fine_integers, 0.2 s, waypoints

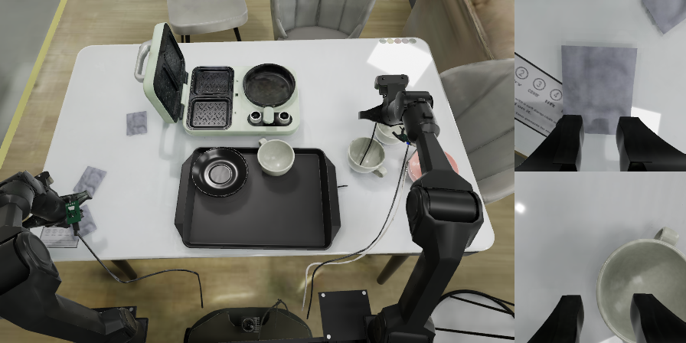R 528 -359 118, 48 -10 -87, -3 -99 10, 29. L 270 470 59, 5 4 -100, 53 -85 0, 20. Camera 7 -13 856, 44 1 -90, -1 -100 -1
52843,-35902,11756,29393,-122,7607,2901,27040,47042,5949,-29968,-8576,-980,2010

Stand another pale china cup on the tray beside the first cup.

54129,-35998,10250,29254,-138,7919,2974,27044,47045,5956,-29967,-8574,-979,2000
